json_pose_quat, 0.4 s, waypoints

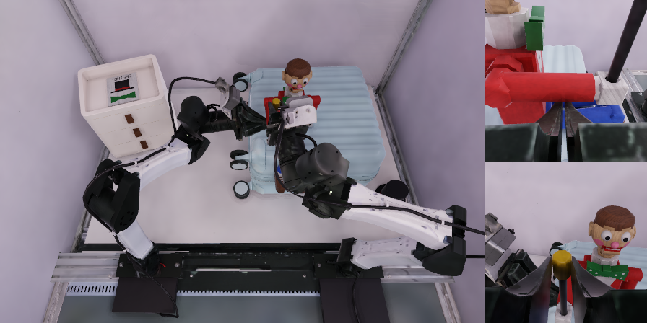R 245 -75 479, 95 18 26, 18 -98 2, 18. L 306 -65 341, 1 -99 16, -100 -1 1, 0. Camera -198 -24 971, 52 4 -85, 1 -100 -4
{"right": {"position": [0.245, -0.075, 0.479], "rotation": [0.066, -0.606, -0.061, -0.791], "gripper": 0.018}, "left": {"position": [0.306, -0.065, 0.341], "rotation": [0.539, 0.463, -0.451, 0.540], "gripper": 0.000}}

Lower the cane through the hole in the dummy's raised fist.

{"right": {"position": [0.247, -0.075, 0.466], "rotation": [0.068, -0.604, -0.059, -0.792], "gripper": 0.016}, "left": {"rotation": [0.540, 0.464, -0.451, 0.539]}}
